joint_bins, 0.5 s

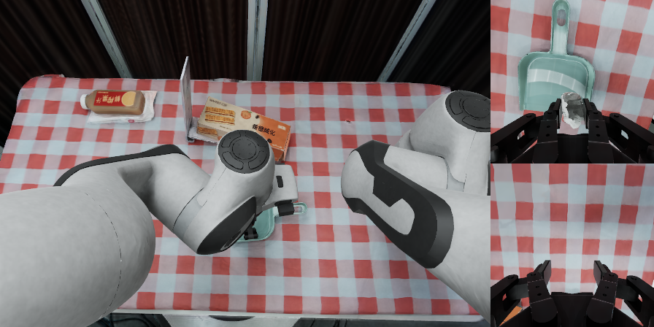R joints -25 -5 15 -149 2 144 29, 428 -329 152, 0 0 -100, -100 -6 0, 55. L joints -35 11 -3 -140 0 151 -4, 386 -56 101, 0 -2 -100, -98 -19 0, 26. Camera 176 -57 872, 40 1 -92, 4 -100 1

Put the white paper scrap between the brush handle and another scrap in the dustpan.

128 128 128 128 128 128 128 164 125 146 128 133 130 140 127 0
